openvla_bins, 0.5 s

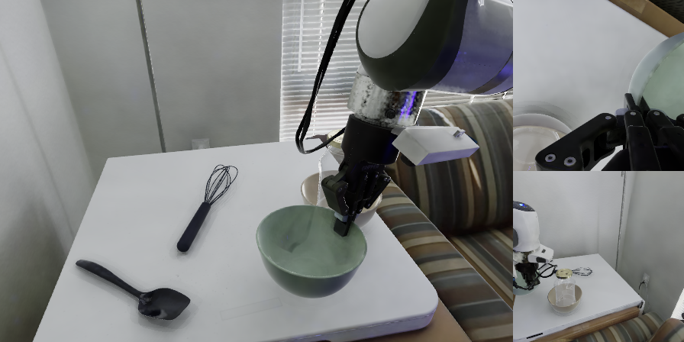R 129 82 519, -18 91 38, -79 9 -60, 4. Camera 447, -2 -86 -51

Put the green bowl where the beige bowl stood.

85 125 145 128 141 136 0
